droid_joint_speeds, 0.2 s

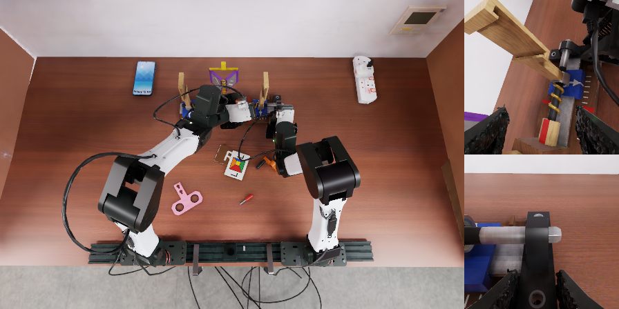R joints 15 124 43 58 15 5, 477 -165 38, 92 -2 -38, -1 -100 2, 26. L joints -25 110 68 10 21 54, 455 -27 154, 57 -66 -49, -78 -24 -58, 51. Camera 38 5 903, 31 0 -95, 0 -100 0

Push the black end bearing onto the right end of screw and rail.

[0.06, 0.00, 0.02, -0.03, 0.03, 0.02, 1.00, 0.00, 0.00, 0.00, 0.00, 0.00, 0.00, 0.41]
